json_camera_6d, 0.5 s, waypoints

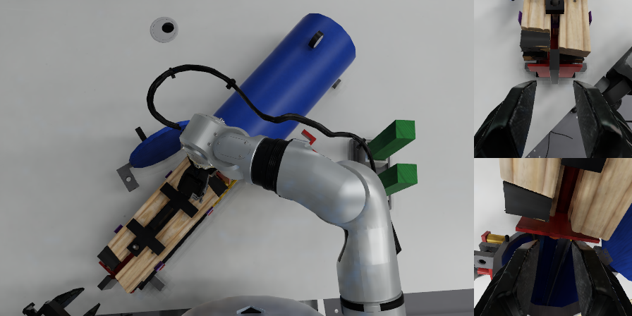R -37 6 729, 1 17 98, -86 -50 9, 27. L -232 220 665, 47 -38 80, 76 63 -15, 32. Camera 839, 0 -23 -97
{"right": {"position": [-0.037, 0.006, 0.729], "rotation": [-0.506, 0.850, -0.146, -0.863, -0.497, 0.095], "gripper": 0.027}, "left": {"position": [-0.232, 0.220, 0.665], "rotation": [0.450, -0.677, -0.583, 0.761, 0.632, -0.147], "gripper": 0.032}}

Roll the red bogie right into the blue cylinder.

{"right": {"position": [-0.036, 0.005, 0.729], "rotation": [-0.507, 0.849, -0.145, -0.862, -0.498, 0.096], "gripper": 0.028}, "left": {"position": [-0.214, 0.206, 0.698], "rotation": [0.452, -0.678, -0.580, 0.761, 0.632, -0.146], "gripper": 0.032}}
